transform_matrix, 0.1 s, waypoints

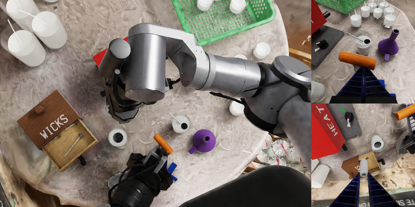R 376 61 197, 5 27 -96, -99 16 -1, 18. L 240 -23 65, 45 -70 -55, -84 -53 -1, 3. Camera 184 30 1044, 18 -8 -98, -41 -91 0
right matrix: -0.148 -0.988 0.047 0.376 -0.951 0.155 0.267 0.061 -0.271 -0.006 -0.963 0.197; gripper: 0.018
left matrix: 0.290 -0.845 0.449 0.240 -0.469 -0.535 -0.703 -0.023 0.834 -0.007 -0.551 0.065; gripper: 0.003

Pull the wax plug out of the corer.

right matrix: -0.148 -0.988 0.047 0.377 -0.951 0.155 0.267 0.061 -0.271 -0.006 -0.963 0.196; gripper: 0.000
left matrix: 0.289 -0.844 0.452 0.240 -0.465 -0.537 -0.704 -0.023 0.837 -0.006 -0.548 0.064; gripper: 0.000
